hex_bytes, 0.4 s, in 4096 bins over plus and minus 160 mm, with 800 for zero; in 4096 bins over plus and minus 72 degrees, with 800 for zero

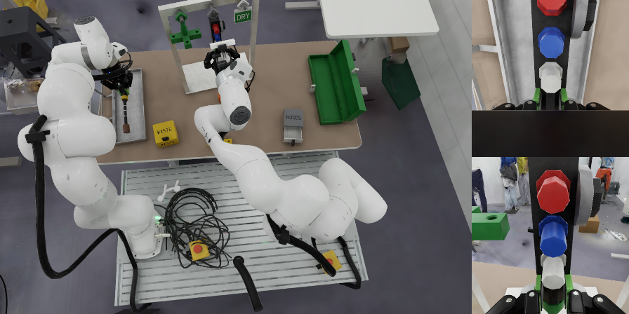R -77 808 733, -25 18 95, 97 0 25, 25. L -511 1033 694, 2 99 -17, 98 1 18, 25. Camera 1127, -1 94 34, 100 1 0

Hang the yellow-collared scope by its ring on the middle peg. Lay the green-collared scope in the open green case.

7E57FC749800800800FFE7CB8166F4800800800FFD
